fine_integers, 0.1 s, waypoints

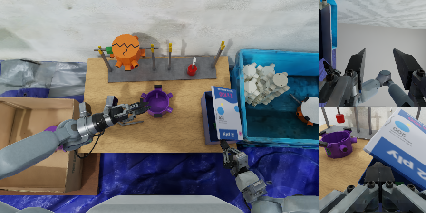R 273 -221 303, 87 37 -31, 39 -92 0, 0. L 364 56 446, 28 -94 17, 6 19 98, 38. Camera 143 1 1184, 28 1 -96, 0 -100 -2
27297,-22144,30322,-23262,-4756,-16813,0,36411,5615,44646,13766,2858,1453,3787

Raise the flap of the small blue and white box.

27455,-22600,32618,-23236,-4711,-16903,0,36397,5617,44619,13859,2900,1423,3768
